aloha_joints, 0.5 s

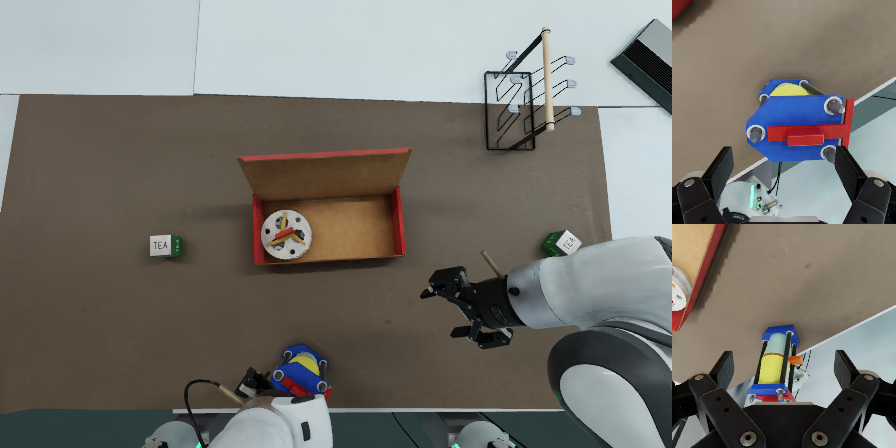R joints 47 -21 -31 -129 22 106 60, 388 -189 256, -23 47 -85, -77 -62 -14, 87. L joints 6 -46 -48 -136 -37 99 12, 246 81 229, -4 -5 -100, -55 -83 6, 88. Camera 458 11 882, 15 -2 -99, 1 -100 2
[0.100, -0.807, -0.845, -2.366, -0.639, 1.730, 0.206, 1.00, 0.816, -0.374, -0.547, -2.255, 0.386, 1.843, 1.054, 0.99]

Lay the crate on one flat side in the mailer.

[0.089, -0.795, -0.841, -2.367, -0.638, 1.739, 0.194, 1.00, 0.824, -0.341, -0.566, -2.227, 0.431, 1.811, 1.016, 1.00]
